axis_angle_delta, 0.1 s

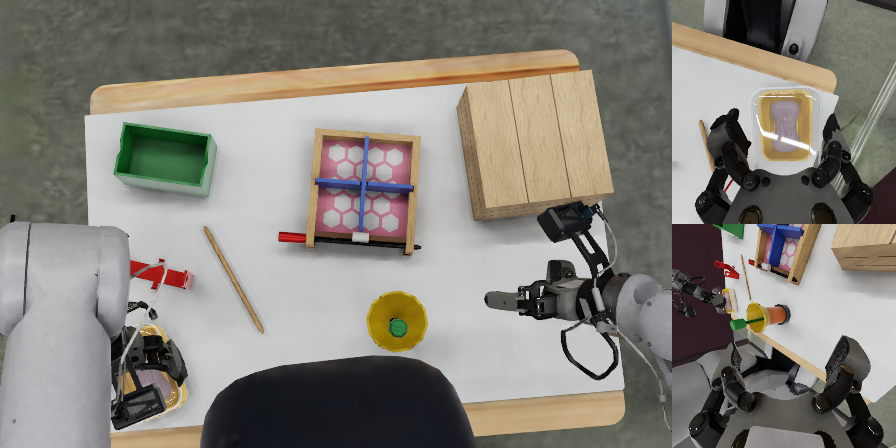R 279 -254 190, 26 63 -73, 22 -77 -60, 120. L 187 265 67, -53 -23 -82, -33 94 -5, 106. Camera 186 -9 1345, 17 -1 -99, -8 -100 0

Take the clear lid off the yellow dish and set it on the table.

right position: 0.0 0.0 0.0; gripper: 12.1
left position: 0.0 -2.8 0.9; rotation: 0.00 0.00 1.00 5.9; gripper: 9.2
